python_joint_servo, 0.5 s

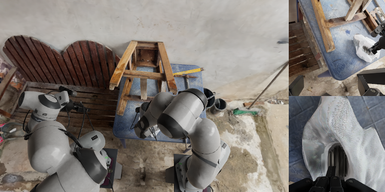R joints 50 28 0 -147 14 174 18, 278 0 65, -3 -1 -100, 29 -96 0, 2. L joints 41 -43 1 -169 -35 113 81, 274 380 360, 28 -49 -83, -42 -83 35, 88. Camera -90 3 1292, 45 2 -89, 8 -100 2
right.servo_j([0.871, 0.495, -0.006, -2.571, 0.251, 3.037, 0.310])
right.gripper.move(0.002)
left.servo_j([0.717, -0.755, 0.025, -2.942, -0.615, 1.965, 1.410])
left.gripper.move(0.088)

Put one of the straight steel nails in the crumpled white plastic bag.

right.servo_j([0.844, 0.527, 0.006, -2.555, 0.243, 3.056, 0.296])
right.gripper.move(0.017)
